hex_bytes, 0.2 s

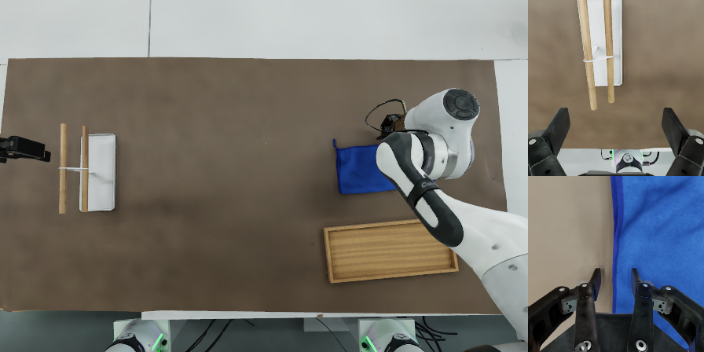R 364 859 180, -3 100 -1, 11 -1 -99, 41. L -492 572 92, 2 100 -7, 100 -2 2, 89. Camera 878, 0 100 10, 100 0 0

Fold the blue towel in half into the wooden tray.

8007FE8517FB80D7F786F800800800800800800000
